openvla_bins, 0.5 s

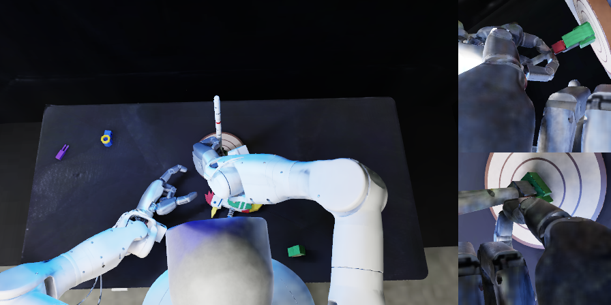R -38 -2 1222, 28 -36 89, 91 38 -14, 0, tips -39 -91 193, -39 -95 193, -26 -75 100, -5 -78 94, 13 -85 83. L -119 97 1202, 92 -19 35, -37 -74 57, 78, tips -54 54 199, -55 144 199, -25 76 99, -4 79 94, 15 84 84. Camera 1231, -1 -36 -93

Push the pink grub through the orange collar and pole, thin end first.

128 121 109 128 128 128 0 128 128 128 128 128 128 128 128 128 128 128 128 128 128 128 128 128 128 128 128 128 212 128 128 128 128 128 128 128 128 128 128 128 128 128 128 128
